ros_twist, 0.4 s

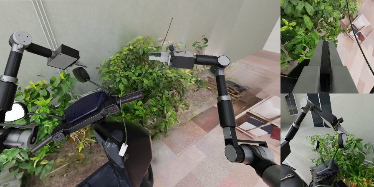R 716 -57 1309, 16 99 4, 98 -15 -14, 81. L 852 313 1203, 56 -59 -58, -29 -80 53, 0. Base. Camera 140 1 1518, 81 0 -58, 0 -100 0

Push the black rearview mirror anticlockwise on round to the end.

right_twist: {linear: {x: 0.000, y: 0.000, z: 0.000}, angular: {x: 0.00, y: 0.00, z: 0.00}}
right_gripper: {position: 0.082}
left_twist: {linear: {x: -0.035, y: 0.039, z: -0.013}, angular: {x: 0.01, y: 0.04, z: -0.03}}
left_gripper: {position: 0.000}
cmd_vel: {linear: {x: 0.000, y: 0.000}, angular: {z: 0.000}}
